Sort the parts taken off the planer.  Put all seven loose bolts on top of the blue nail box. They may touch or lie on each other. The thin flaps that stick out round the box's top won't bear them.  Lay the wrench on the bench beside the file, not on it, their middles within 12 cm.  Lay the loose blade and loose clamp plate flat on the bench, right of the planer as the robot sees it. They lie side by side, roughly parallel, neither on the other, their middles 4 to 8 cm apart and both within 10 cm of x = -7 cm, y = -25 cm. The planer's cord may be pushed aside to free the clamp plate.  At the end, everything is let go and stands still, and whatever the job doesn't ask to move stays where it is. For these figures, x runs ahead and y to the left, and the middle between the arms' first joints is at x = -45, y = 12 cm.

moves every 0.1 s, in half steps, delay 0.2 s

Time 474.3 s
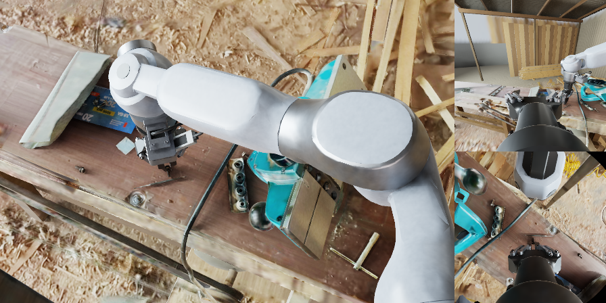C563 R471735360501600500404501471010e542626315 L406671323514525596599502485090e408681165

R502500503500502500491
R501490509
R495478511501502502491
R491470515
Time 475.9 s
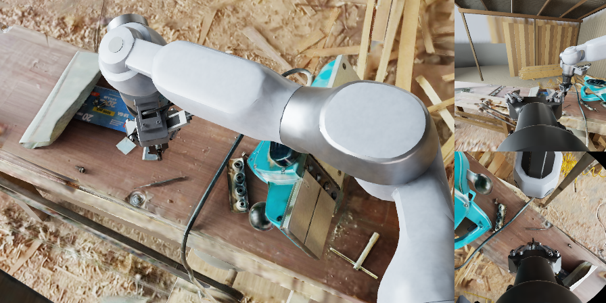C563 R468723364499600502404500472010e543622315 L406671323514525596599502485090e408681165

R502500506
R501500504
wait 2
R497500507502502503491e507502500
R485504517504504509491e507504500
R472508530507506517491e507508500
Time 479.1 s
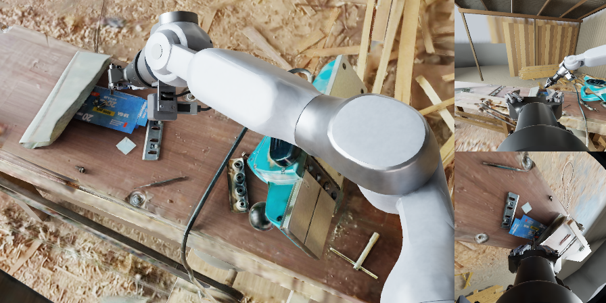C563 R442720397447579532415456470011e545630314 L406671323514525596599502485090e408681165

R497518507
R499520506
R501514504
R501512504
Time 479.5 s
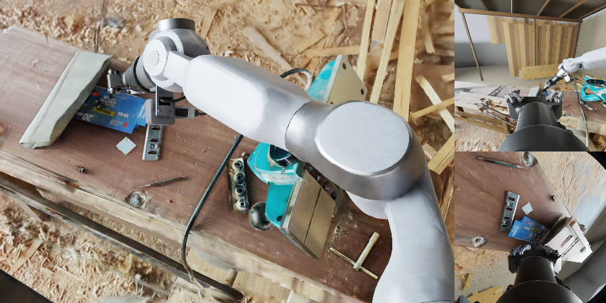C563 R442724398447579532415456470011e543633314 L406671323514525596599502485090e408681165

R499512506
R499512503
R501506502500500500514
R501500502500500500508
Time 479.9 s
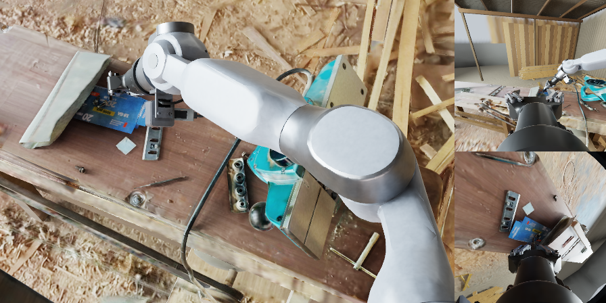C563 R441726398448579532415456470011e541634314 L406671323514525596599502485090e408681165

R507488500500500500506e504482502
R511478498e512472504
R509470496
R503478491
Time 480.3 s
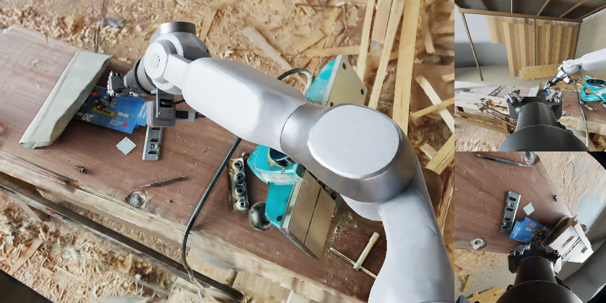C563 R443724399448579533415456471018e542633314 L406671323514525596599502485090e408681165

R499488491
R496496493
R497500495
R497500495
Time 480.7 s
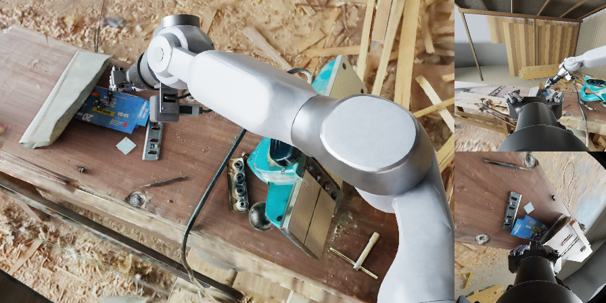C563 R444721398448579533415456470018e545629315 L406671323514525596599502485090e408681165

R497500495
R495500496
R496500498
R496500498
R496498498
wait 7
R521504498500496493500e503488501
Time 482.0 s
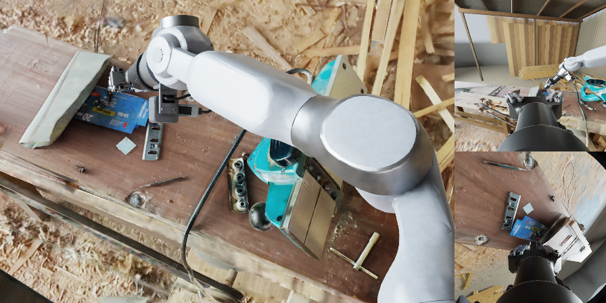C563 R443721398447579532415456470018e545627315 L406671323514525596599502485090e408681165

R577512497501490473500e511456502
R656516497501484451500e526422502
R726512501500486438500e534398497
R762500504497492435500e535394491
R746486498495496441500e529410486
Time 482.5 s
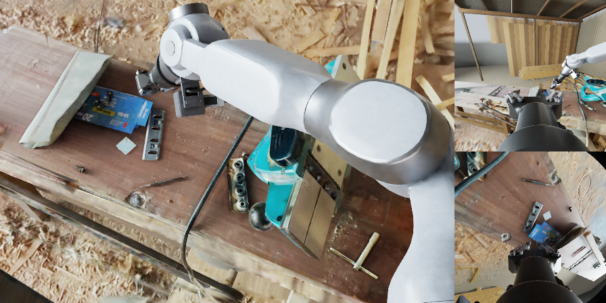C563 R472724397471591528409482462018e548617314 L406671323514525596599502485090e408681165

R670484496495500463500e519442490
R570494497497502485500e508476494
R513504494
R498506494
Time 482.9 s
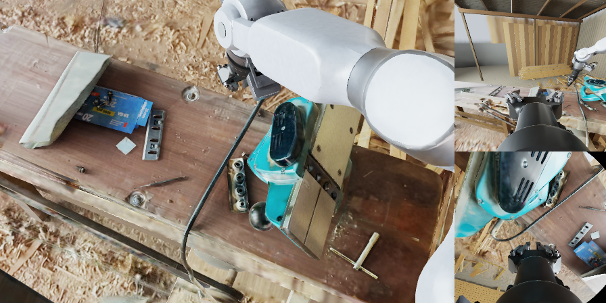C563 R507721398498597525408508462018e553603313 L406671323514525596599502485090e408681165

R501504494
R501504494
R501504497
hold
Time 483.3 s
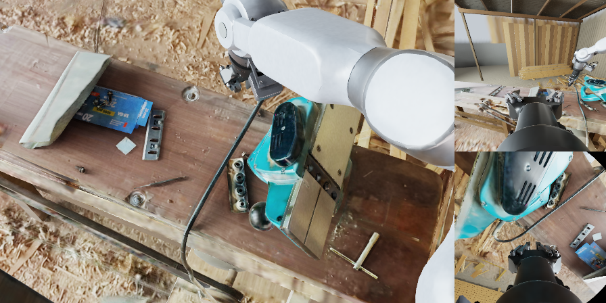C563 R507721397498597525408508462018e553603313 L406671323514525596599502485090e408681165

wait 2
R503512498
R506522498499500498500
R506518498
R507514503499500498500
R507512507
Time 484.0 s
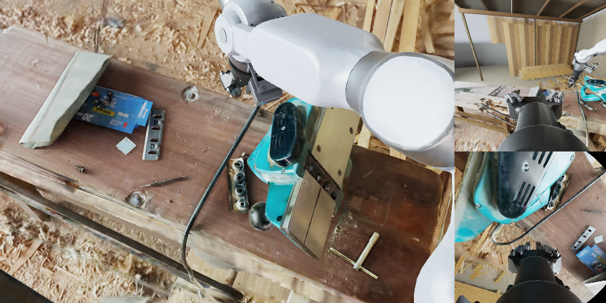C563 R507725395498597523408508462018e552605313 L406671323514525596599502485090e408681165

R508514504499500498500
R508512504
R509510506501500497500
R511510505
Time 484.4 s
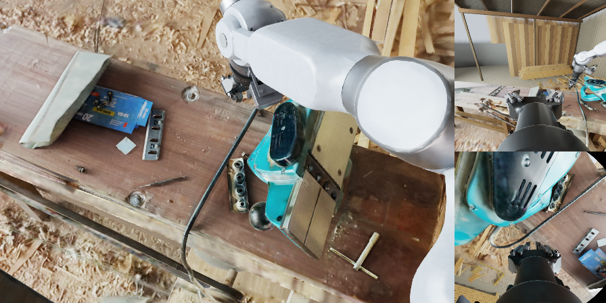C563 R508728395499597522408508461018e552607314 L406671323514525596599502485090e408681165

R509508506
R512504507499500498500
R513502506
R513500506
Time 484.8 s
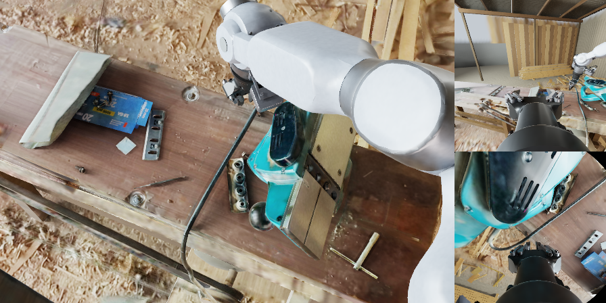C563 R509730395500598521408508461018e551608314 L406671323514525596599502485090e408681165

R514500503
R514502500499500498500
R512502499
R511500502
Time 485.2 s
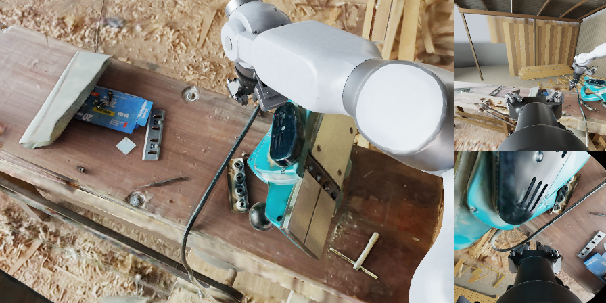C563 R511731395500598521408508461018e552608314 L406671323514525596599502485090e408681165

R514500503
R517500501501500497500
R516500499
R514500500
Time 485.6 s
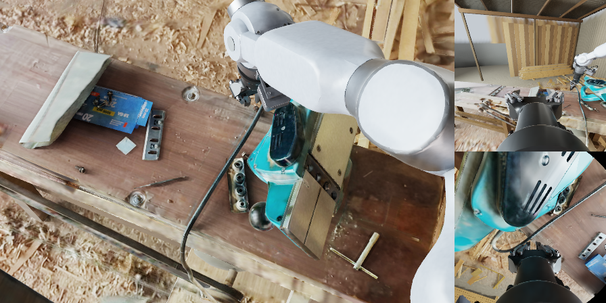C563 R512731395501598520408509461018e553608314 L406671323514525596599502485090e408681165

R516500499499500498500
R512500499
R508500502
R508500504
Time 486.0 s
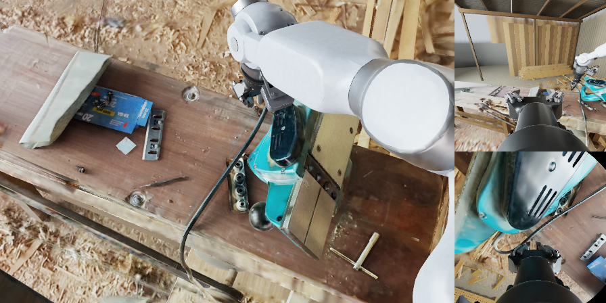C563 R514731394501598520408509461018e553608314 L406671323514525596599502485090e408681165

R508500504
R508500504
R508498504
R508498504
R506498506
R506498506
R506498506
R506498506
R505498504
R504498502
R504500502
R504500502
